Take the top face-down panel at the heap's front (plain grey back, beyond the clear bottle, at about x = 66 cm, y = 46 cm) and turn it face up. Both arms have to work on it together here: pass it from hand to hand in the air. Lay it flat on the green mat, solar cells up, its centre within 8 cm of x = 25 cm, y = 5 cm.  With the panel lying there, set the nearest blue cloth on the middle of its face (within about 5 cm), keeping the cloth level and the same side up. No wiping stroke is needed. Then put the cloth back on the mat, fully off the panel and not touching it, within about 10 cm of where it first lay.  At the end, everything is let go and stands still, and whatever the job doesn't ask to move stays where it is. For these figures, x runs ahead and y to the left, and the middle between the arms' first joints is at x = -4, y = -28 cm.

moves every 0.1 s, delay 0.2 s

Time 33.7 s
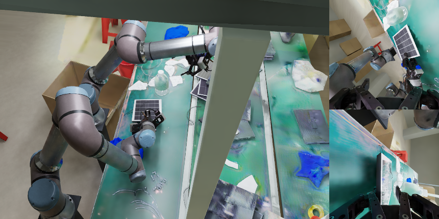C552 R476812483497554584498416554048 L511732496416554490548565441087

R499522496
R499524495
R499519496
R499514491
R499509486
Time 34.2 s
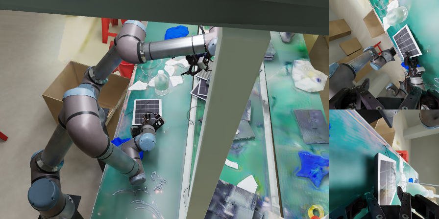C552 R476818482497554584498416554057 L511732496416554490548565441087

R500505481
R500503480
R500501478
R500501477
R499501476
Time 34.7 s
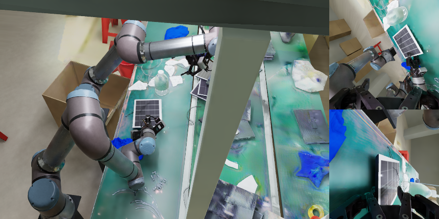C552 R476820478497554584498416554057 L511732496416554490548565441087

R499500478
R499495480
R499490482
R500486483
R500487486
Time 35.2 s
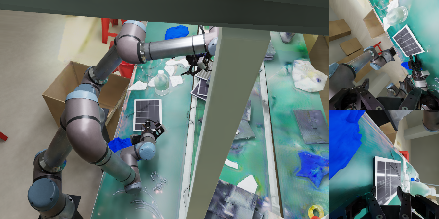C552 R476820471497554584498416554057 L511732496416554490548565441087

R500485488498500500531
R499483490495500500531
R499481491493500500531
R499479491492500501531
R499478491491500501524
